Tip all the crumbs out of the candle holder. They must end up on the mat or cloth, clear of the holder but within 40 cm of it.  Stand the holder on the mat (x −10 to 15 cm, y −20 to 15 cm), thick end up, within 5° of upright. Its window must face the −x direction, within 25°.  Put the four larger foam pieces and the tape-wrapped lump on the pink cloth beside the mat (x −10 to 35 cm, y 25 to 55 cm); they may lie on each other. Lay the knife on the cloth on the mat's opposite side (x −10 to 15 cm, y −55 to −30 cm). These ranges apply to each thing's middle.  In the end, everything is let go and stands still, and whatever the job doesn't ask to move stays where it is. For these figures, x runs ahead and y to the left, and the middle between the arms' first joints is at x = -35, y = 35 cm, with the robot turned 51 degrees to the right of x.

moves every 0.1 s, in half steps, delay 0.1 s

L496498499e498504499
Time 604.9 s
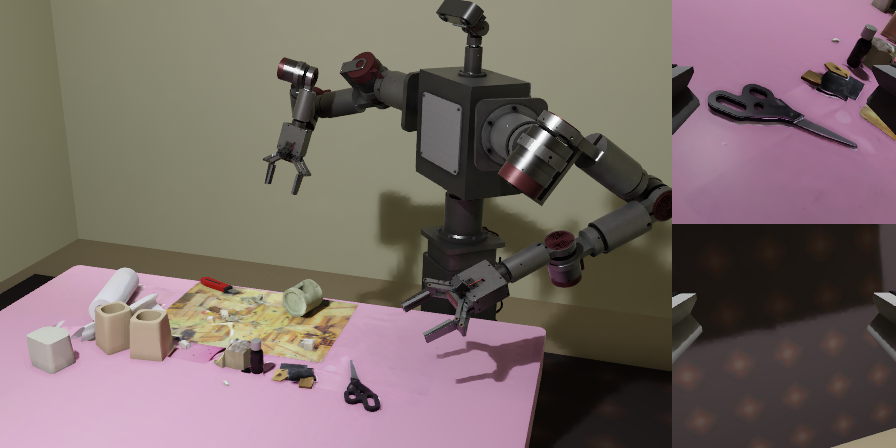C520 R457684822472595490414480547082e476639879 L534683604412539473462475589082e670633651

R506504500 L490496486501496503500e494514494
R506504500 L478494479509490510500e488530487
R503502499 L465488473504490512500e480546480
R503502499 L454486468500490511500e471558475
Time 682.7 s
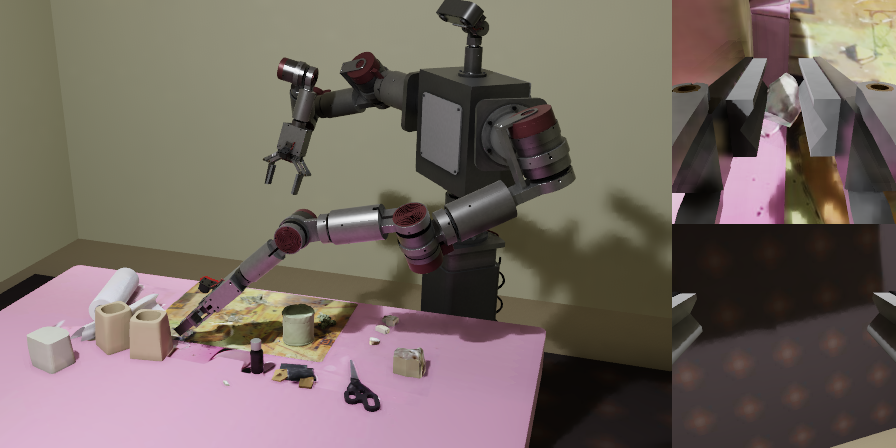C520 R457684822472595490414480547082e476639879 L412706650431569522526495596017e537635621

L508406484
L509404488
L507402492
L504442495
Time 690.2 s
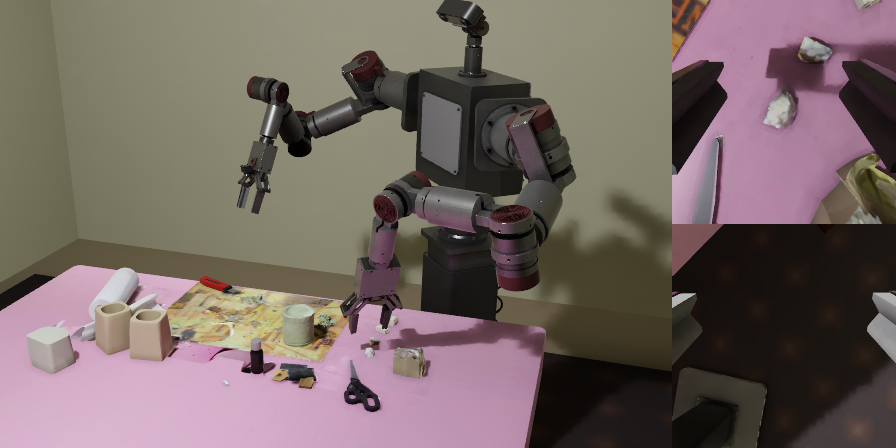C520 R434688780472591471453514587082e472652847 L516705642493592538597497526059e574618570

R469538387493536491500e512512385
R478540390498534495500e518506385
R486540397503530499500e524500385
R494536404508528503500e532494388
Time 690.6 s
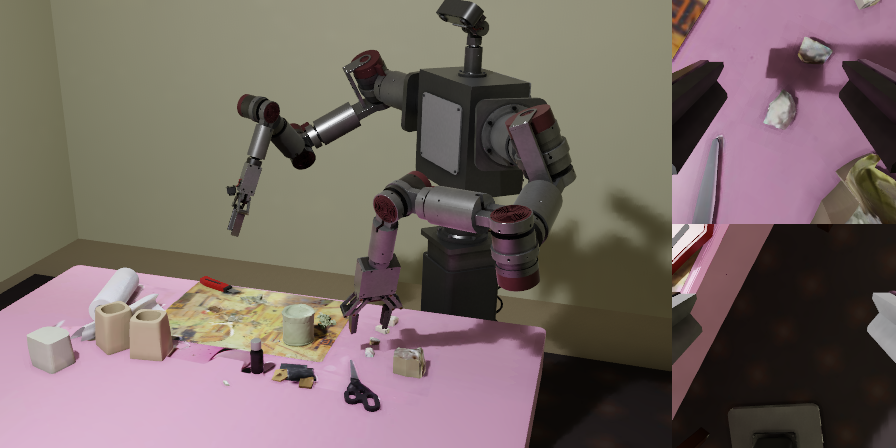C520 R427697758469592476482519596082e475654825 L516705642493592538597497526059e574618570

R502532411510524508500e537490392
R508524420510518512500e542486402
R511516429512516515500e545484410
R511504434512512519500e547480417
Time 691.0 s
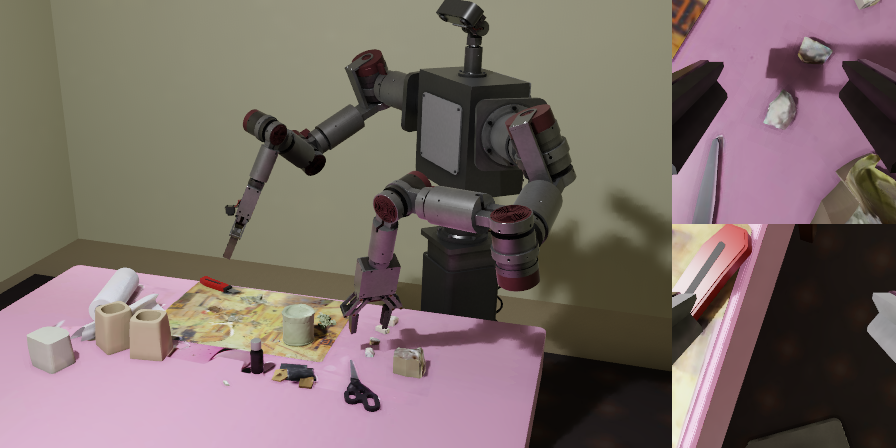C520 R426704742460591490500511599082e483653803 L516705642493592538597497526059e574618570

R511494440511508521500e547480428
R513486447509504522500e548482439
R513480453509502522500e544484450
R510480461508500520500e538484459
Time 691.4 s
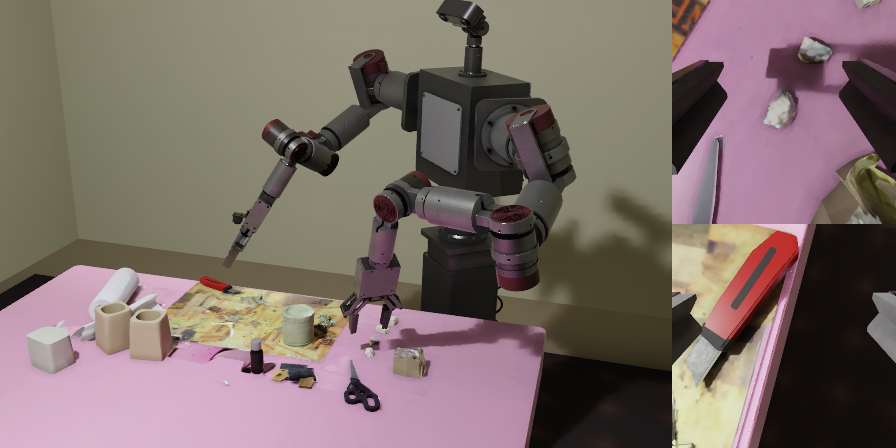C520 R427703731445584501506503600082e492649789 L516705642493592538597497526059e574618570

R507478469505498517500e531488468
R506484477503500514500e523492478
R505490485502500507500e514494486
R503494492e506498496
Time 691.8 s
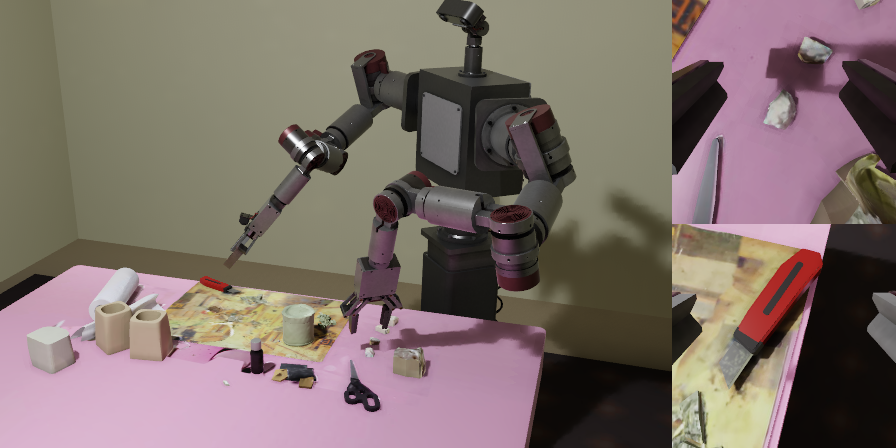C520 R429700725436577504506500600082e498646783 L516705642493592538597497526059e574618570

hold
hold
hold
hold
R494510500500502500477
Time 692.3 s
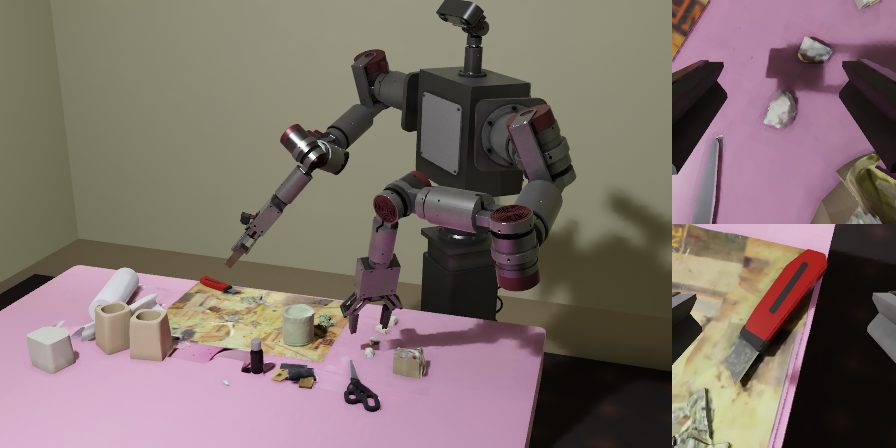C520 R429699725436577504506500600082e498646782 L516705642493592538597497526059e574618570

R487520500498502499477
R485522501496502499485
R484524503496504499500
R487524502
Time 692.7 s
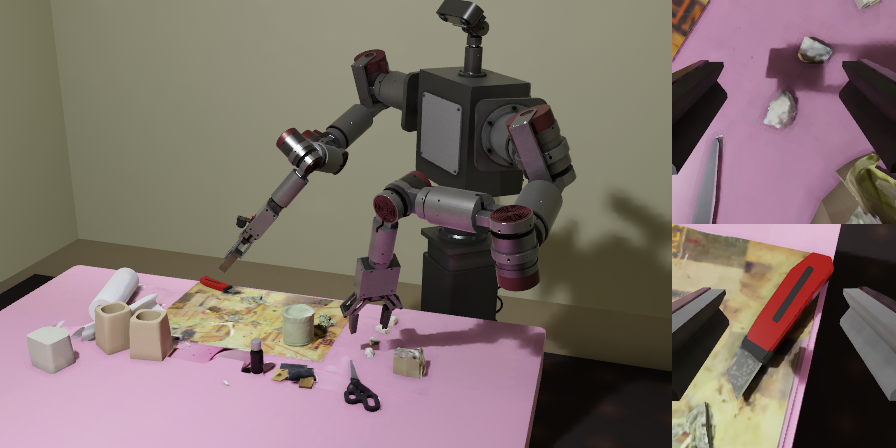C520 R426702724436577503507502600059e498646783 L516705642493592538597497526059e574618570

R487522502496502499500
R485522501496504499500
R484524503497504497500
R487524500497504497500
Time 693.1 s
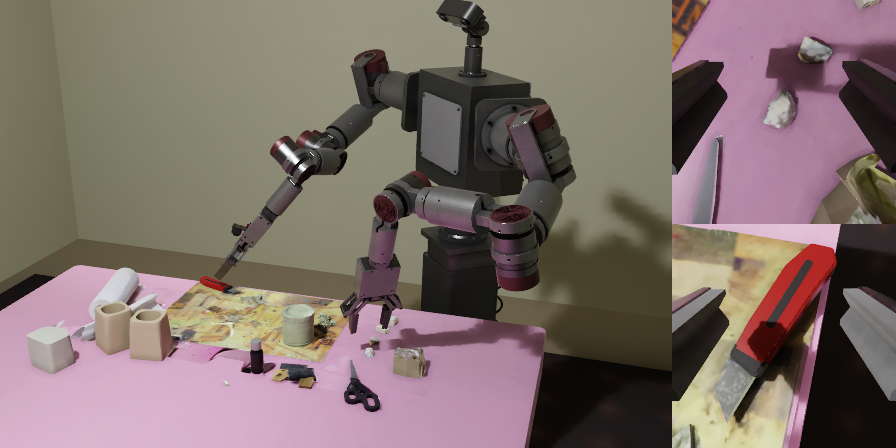C520 R423708725437578503509504599059e497646783 L516705642493592538597497526059e574618570

R485522499
R487524502
R489520500
R492514499
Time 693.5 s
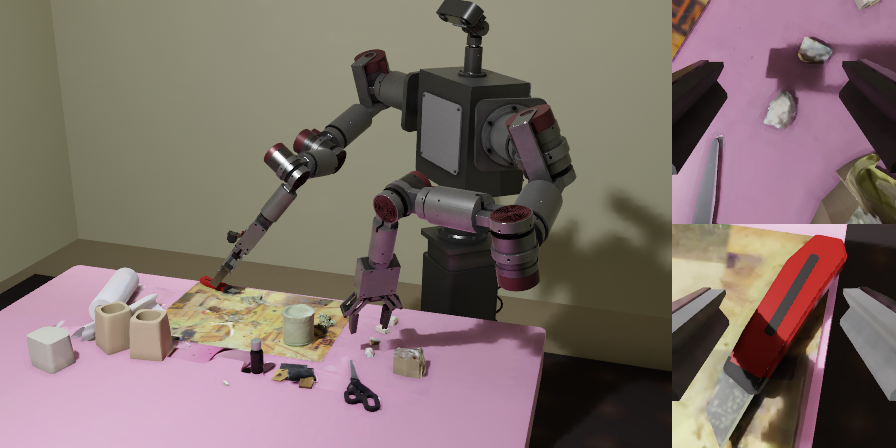C520 R420713725438579503511505599059e496645783 L516705642493592538597497526059e574618570

R494510500
R496506501
R500500500500500500486
R504494499500500500486
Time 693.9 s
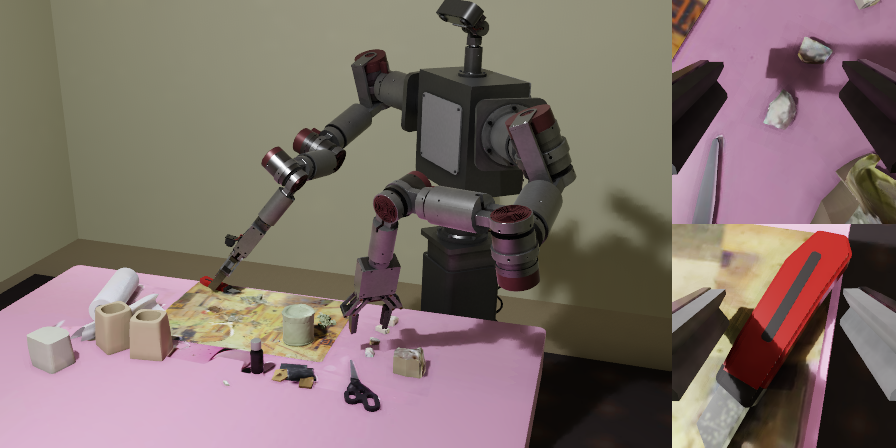C520 R419715725438579503511505599057e496645783 L516705642493592538597497526059e574618570

R504494499500500500478
R504496499500500500485e511504498
R502498501500500500461e511504498
R504502501500500500466
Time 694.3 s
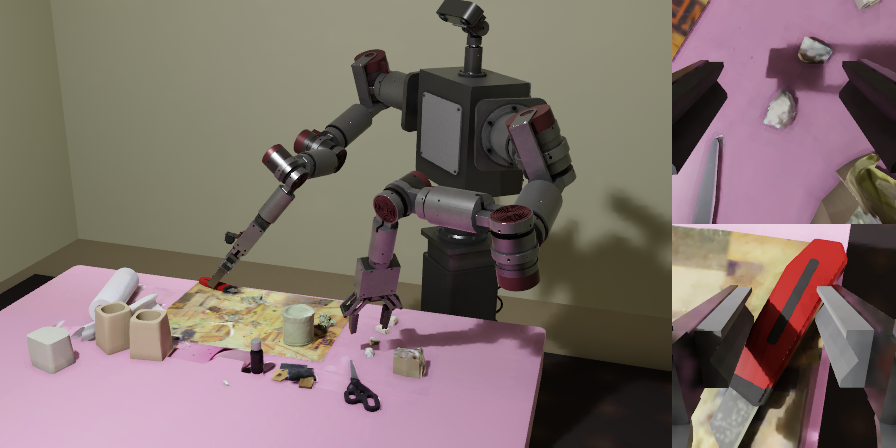C520 R419713725438578503511505599034e497645782 L516705642493592538597497526059e574618570

R502502501500500500468
R500502500500500500468
R501502498500500500468
R503490499
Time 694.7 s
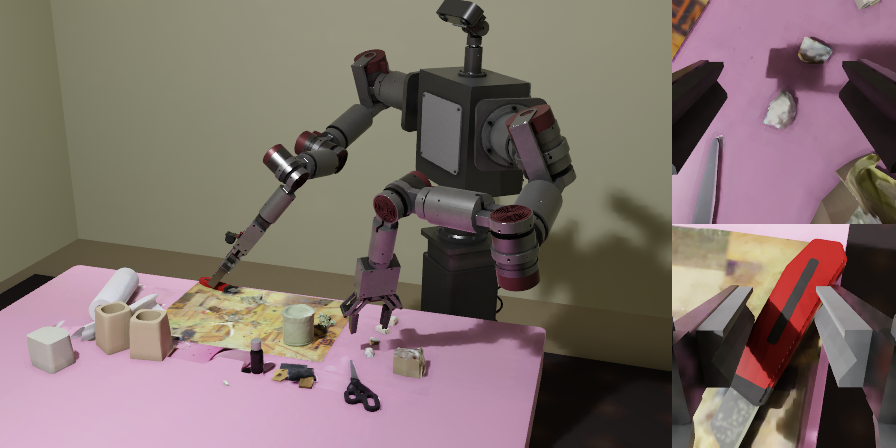C520 R419713725437578503511505599033e497645782 L516705642493592538597497526059e574618570

R502480501
R500454500
R500430500
R498454499
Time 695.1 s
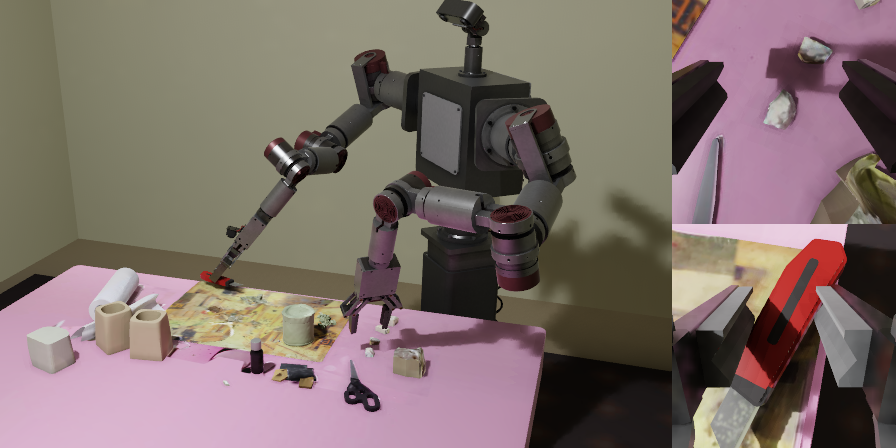C520 R420707724438578503511505599033e497645782 L516705642493592538597497526059e574618570

R498488499
hold
hold
R496502499500498500490e499502502
R488506493499492497490e495504507
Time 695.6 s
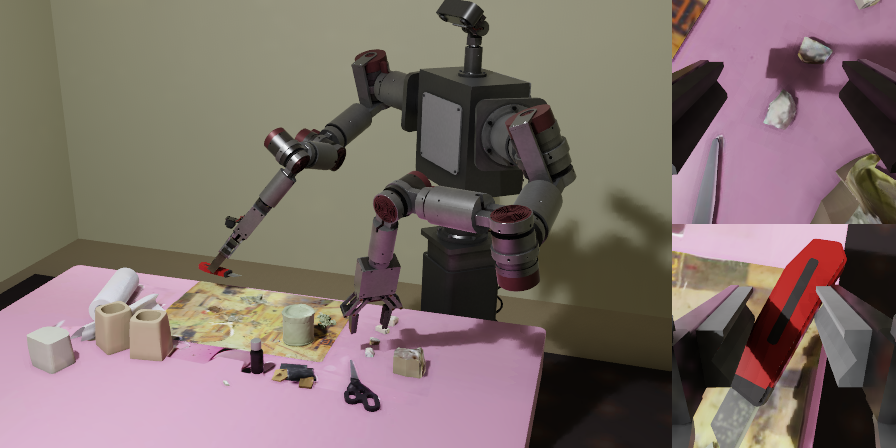C520 R420702724437578502510506599033e496643782 L516705642493592538597497526059e574618570

R476512489496484494490e489508513
R460514488494480494490e486510521
R446514491493480495490e484510522
R435506498492478499490e482512526
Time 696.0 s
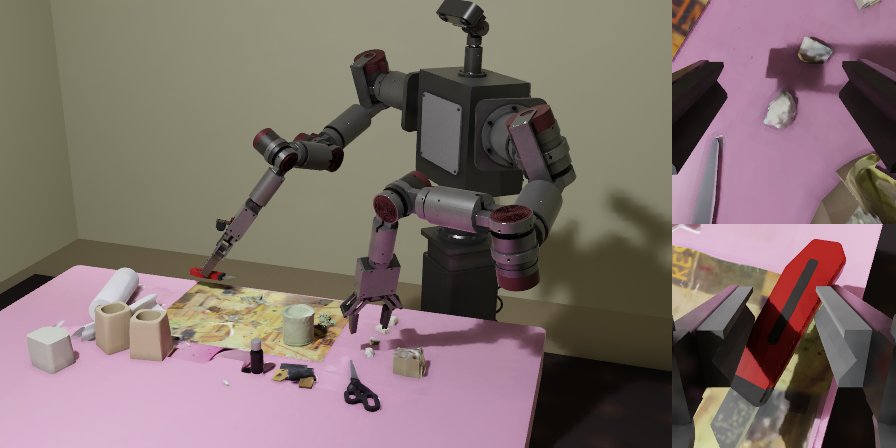C520 R413704721441580492497508600033e494645785 L516705642493592538597497526059e574618570

R424502509490480503490e480516531
R417498519492484505490e480514531
R417494530493488508490e482512527
R423490536494492511490e486512527
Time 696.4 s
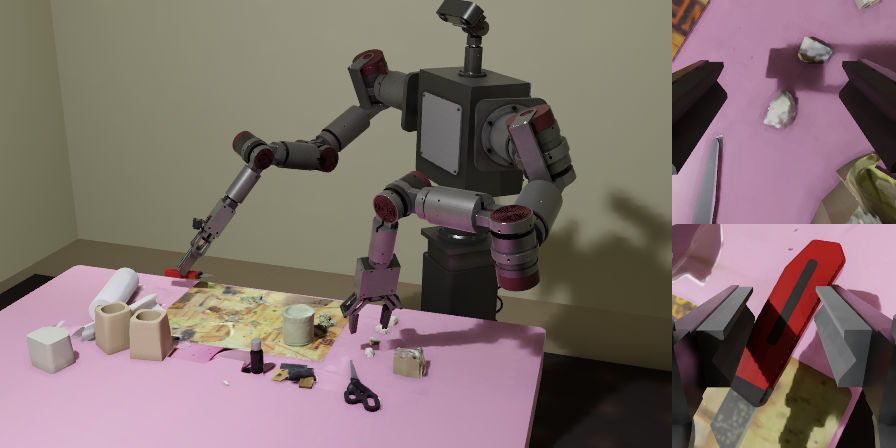C520 R397704723440577478480512597033e490648791 L516705642493592538597497526059e574618570

R438492535497494509490e490510522
R462496522e493504512
R486500510e496500505
hold
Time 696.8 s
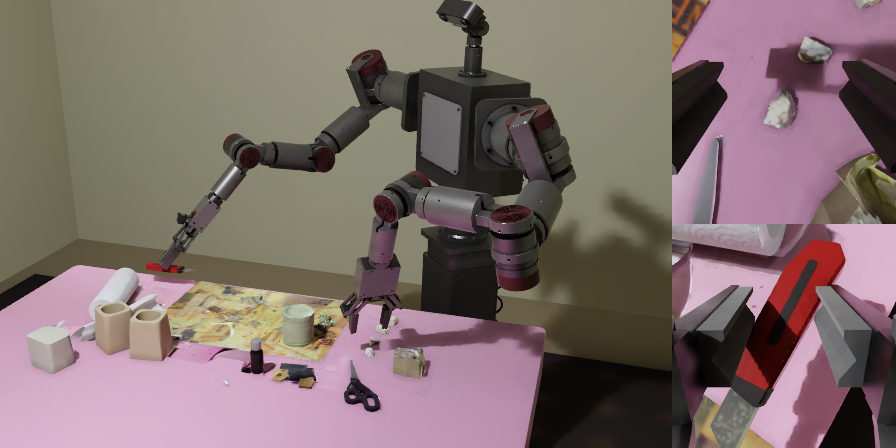C520 R386703729438574475476513596033e488649794 L516705642493592538597497526059e574618570

hold
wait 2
R494508498
R489520494
R487524495
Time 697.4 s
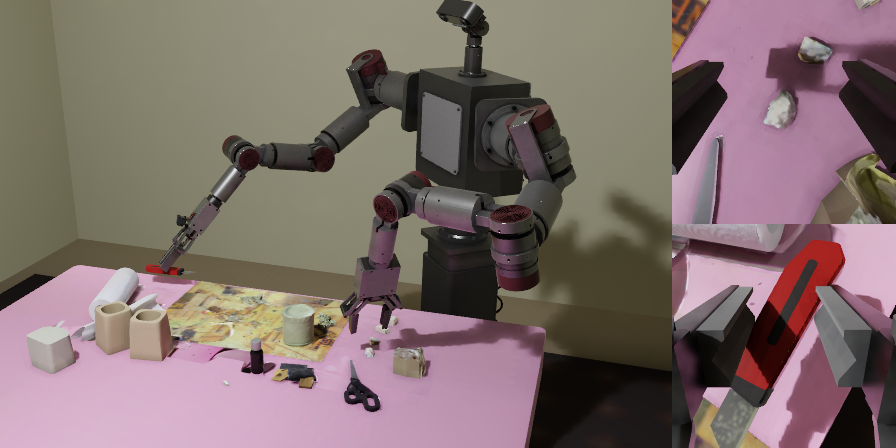C520 R386705728438574475476513596033e488649795 L516705642493592538597497526059e574618570

R485520495
R485520495
R485520495
R487518495
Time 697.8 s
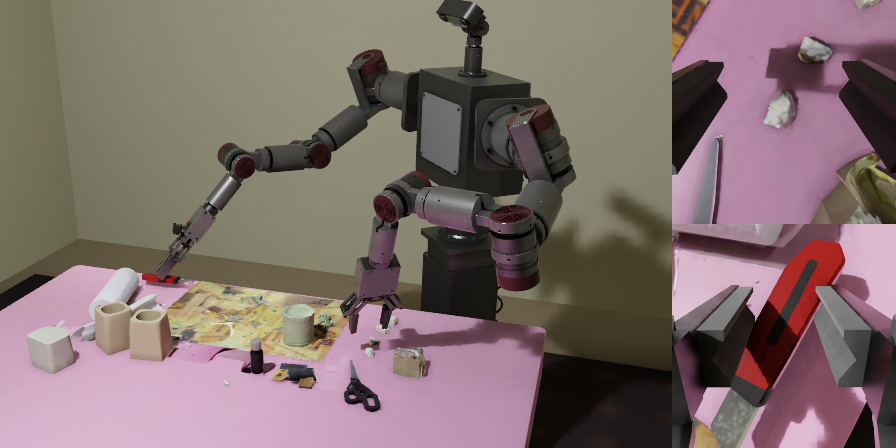C520 R383710727438574474476513596033e485646794 L516705642493592538597497526059e574618570

R488512498
R490510498
R492508497
R494504498
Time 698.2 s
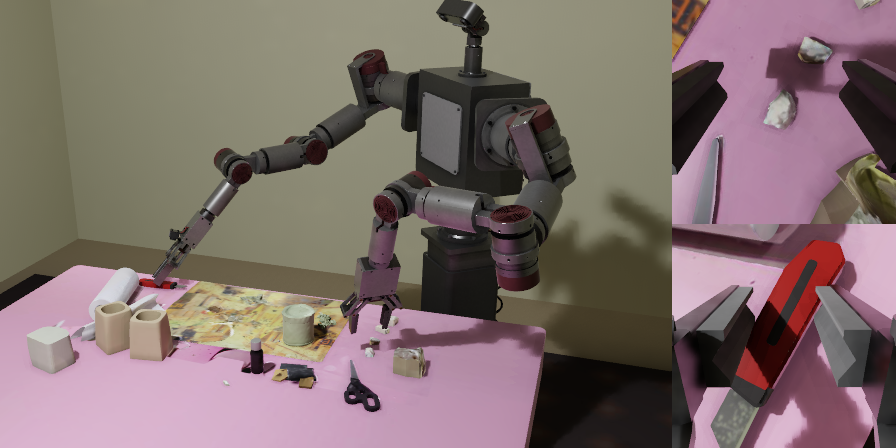C520 R381713726438574474476513596033e483643794 L516705642493592538597497526059e574618570

R498502499499500502518
R497500501499500502518
R500502500500500500515
hold
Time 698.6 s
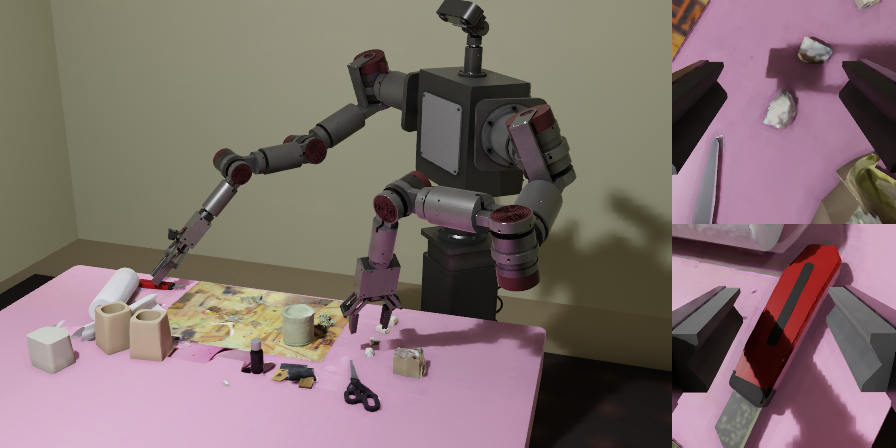C520 R380712726437573474476513596047e482643794 L516705642493592538597497526059e574618570

hold
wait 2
R506490502
R509482505
R523466508
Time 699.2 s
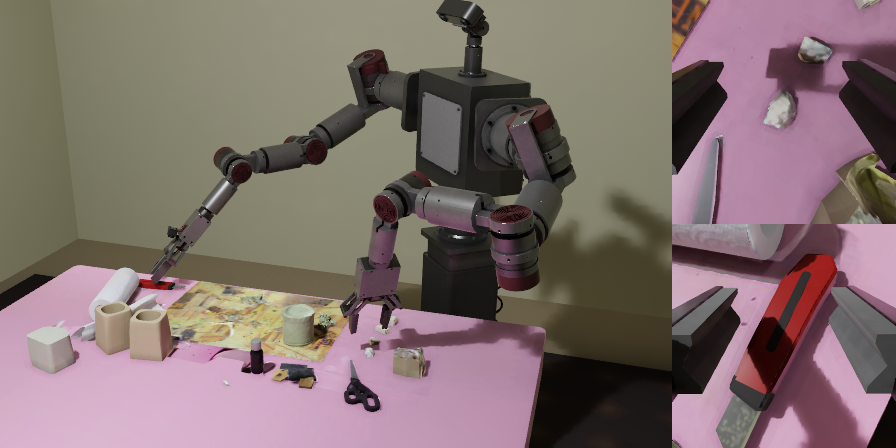C520 R380710726436573474476513596049e483644794 L516705642493592538597497526059e574618570

R534452512
R538448514
R538446514e532518493
R523472508e520508490
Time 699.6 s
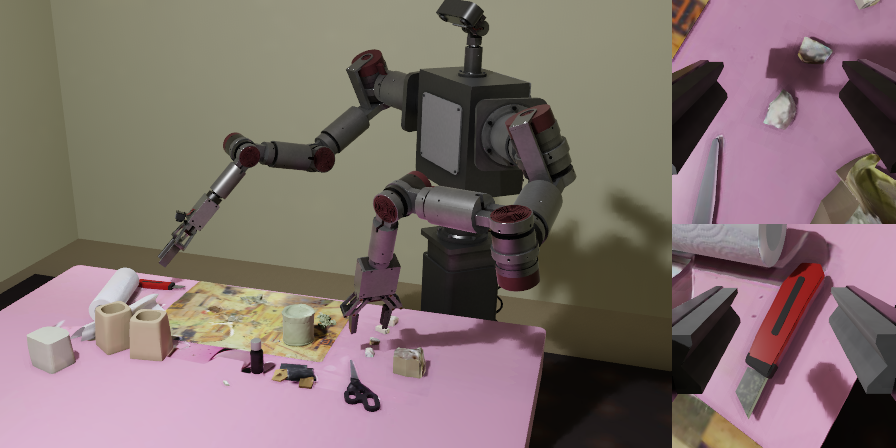C520 R386699729436573474476513596049e488649795 L516705642493592538597497526059e574618570

R511498500
hold
hold
hold
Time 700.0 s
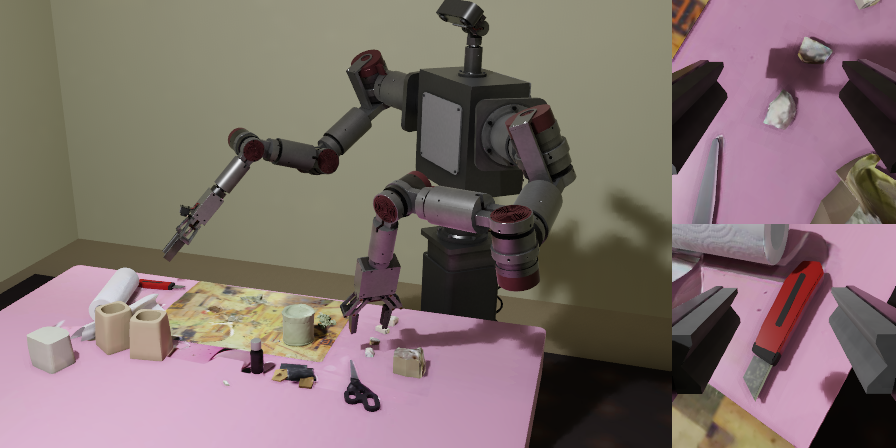C520 R388697729436573474476513596049e491650794 L516705642493592538597497526059e574618570

hold
hold
hold
hold
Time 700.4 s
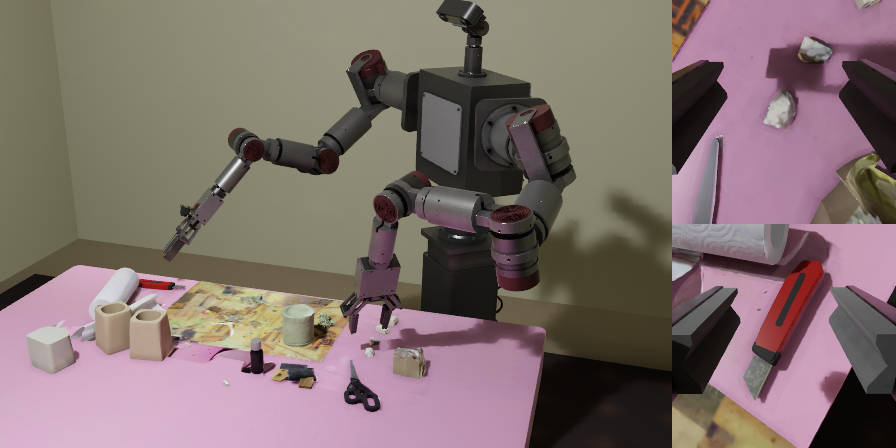C520 R388697729437573474476513596049e491650794 L516705642493592538597497526059e574618570

hold
hold
hold
hold
